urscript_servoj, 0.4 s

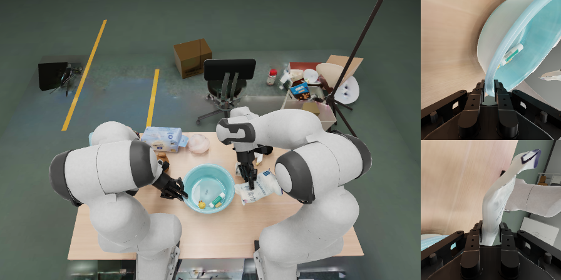R joints 8 5 14 -136 4 91 39, 252 -128 173, -74 -20 -64, -56 -34 75, 24. L joints 8 -3 5 -166 -46 118 -9, 214 162 93, -30 -72 -62, 38 -69 62, 15. Camera -163 33 1147, 55 2 -84, 5 -100 1
servoj([0.1347, 0.0903, 0.2417, -2.3737, 0.0718, 1.5946, 0.6867]) # right
rq_move(182) # right
servoj([0.1330, -0.0518, 0.0912, -2.9039, -0.8074, 2.0601, -0.1500]) # left
rq_move(210) # left

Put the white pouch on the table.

servoj([0.0306, 0.0545, 0.1392, -2.4310, 0.0589, 1.6055, 0.6097]) # right
rq_move(255) # right
rq_move(255) # left
